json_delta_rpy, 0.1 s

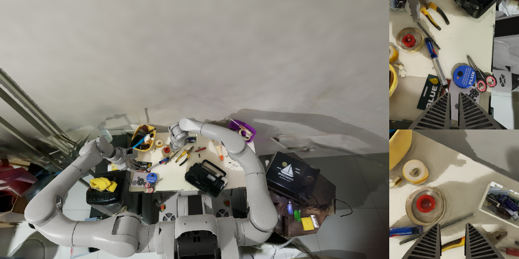R 556 93 60, 20 11 -97, 43 -90 -1, 43. L 411 316 132, 4 -32 -95, -99 -12 0, 13. Camera -82 -3 1302, 53 -2 -85, -6 -100 -2

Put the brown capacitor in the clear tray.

{"right": {"position": {"x": -2.9, "y": -16.5, "z": -0.5}, "rotation": {"roll": -0.7, "pitch": 1.4, "yaw": -2.0}, "grip": 0.14}}
